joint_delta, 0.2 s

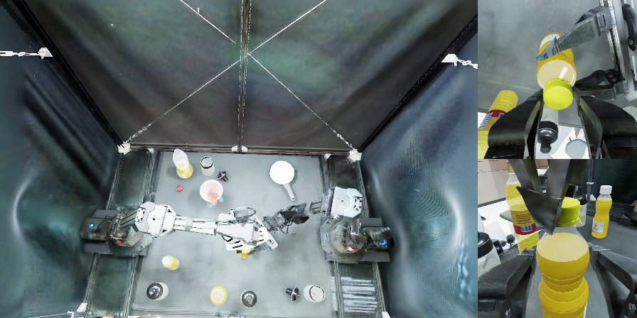R joints -16 20 47 -55 -77 19, -65 -30 142, -62 79 1, 79 62 -1, 52. L joints -6 33 -40 0 97 -114, -69 -34 190, 0 1 -100, 28 -96 -1, 31. Camera -221 8 1250, 44 -1 -90, 3 -100 2

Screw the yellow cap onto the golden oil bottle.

R499499498500511502486 L499511491501503654495
